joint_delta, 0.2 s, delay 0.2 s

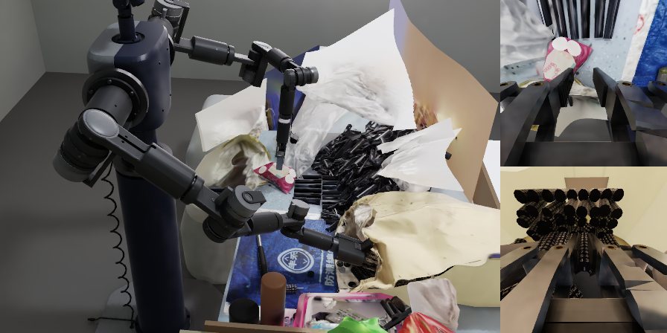R joints -37 87 2 -46 -26 46 108, 795 -190 53, 95 0 -30, 0 -100 -1, 12. L joints 20 72 -13 -82 107 -97 121, 422 219 114, -6 1 -100, -4 -100 -1, 30. Camera 502 -1497 1273, -9 82 -56, 99 11 0

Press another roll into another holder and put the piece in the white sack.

R489472513431514535464499 L498556532603586615559502
